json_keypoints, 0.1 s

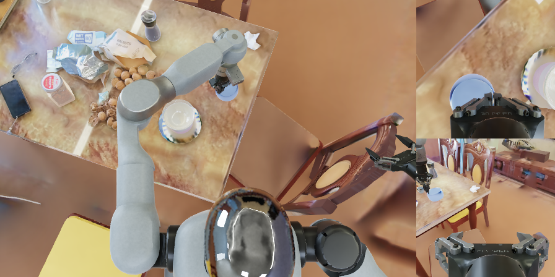R 299 -473 300, 76 29 -58, 37 -93 1, 102. L 566 5 103, -4 7 -100, -43 90 8, 4. Camera -12 57 1337, 31 0 -95, -3 -100 0
{"right": {"points": [206.9, -507.7, 369.1, 276.3, -416.0, 299.2, 320.9, -529.3, 300.8]}, "left": {"points": [571.2, -4.0, 222.9, 561.1, 15.3, 104.3, 571.2, -6.1, 102.3]}}

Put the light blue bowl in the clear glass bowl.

{"left": {"points": [571.2, -4.2, 240.1, 562.8, 14.1, 121.4, 571.2, -4.0, 119.7]}}
